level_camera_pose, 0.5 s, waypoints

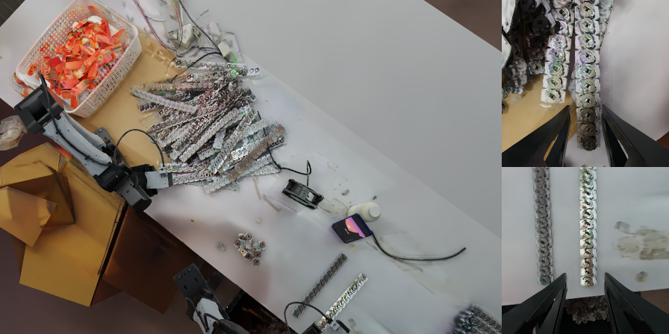R 211 1269 -300, 26 92 29, 73 1 -68, 52. L -309 1299 162, 37 92 13, 16 8 -98, 45. Camera 1323, 0 99 16, 100 0 0
R553817175526592529573501432052 L423825291537592513516508402045

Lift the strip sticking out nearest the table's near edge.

R553817175526592529573501432053 L423824290537592512516507401044
